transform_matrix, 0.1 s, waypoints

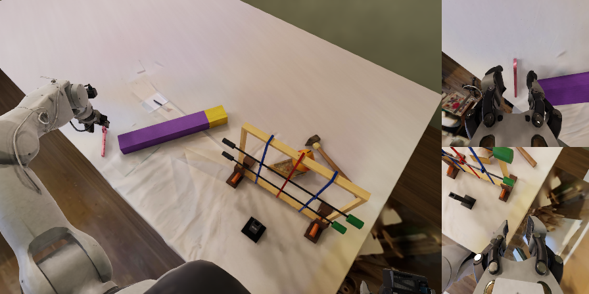R 413 -254 212, 61 36 -70, 50 -87 0, 38. L 277 769 62, 15 21 -97, 77 -64 -2, 46. Camera 177 17 868, 38 33 -86, 66 -75 0
right matrix: 0.610 0.501 0.614 0.413 0.349 -0.865 0.360 -0.254 0.711 -0.005 -0.703 0.212; gripper: 0.038
left matrix: 0.625 0.766 0.147 0.277 0.739 -0.642 0.205 0.769 0.252 -0.020 -0.968 0.062; gripper: 0.046

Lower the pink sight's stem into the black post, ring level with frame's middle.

right matrix: 0.612 0.499 0.614 0.413 0.345 -0.867 0.361 -0.254 0.712 -0.009 -0.702 0.212
left matrix: 0.623 0.768 0.148 0.279 0.740 -0.640 0.207 0.770 0.254 -0.020 -0.967 0.055; gripper: 0.024
